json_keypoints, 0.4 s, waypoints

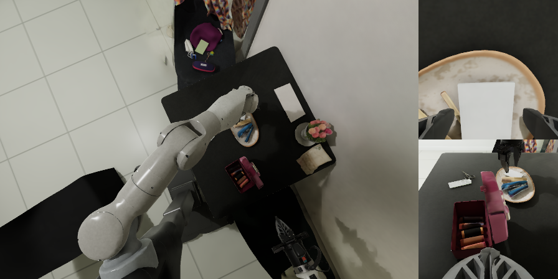R 455 -98 206, 0 87 -50, 100 0 0, 0. L 546 395 45, 12 4 -99, 63 77 10, 59. Camera 316 275 940, 4 6 -100, 91 -42 1
{"right": {"points": [454.7, -201.6, 265.7, 444.5, -97.7, 205.7, 464.5, -97.7, 205.6]}, "left": {"points": [532.3, 390.3, 164.4, 571.3, 425.2, 49.4, 521.5, 364.7, 41.2]}}

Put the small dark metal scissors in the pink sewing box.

{"right": {"points": [454.6, -201.6, 265.6, 444.5, -97.7, 205.7, 464.5, -97.6, 205.7]}, "left": {"points": [494.1, 391.9, 201.8, 517.9, 409.3, 83.6, 487.9, 380.0, 80.7]}}
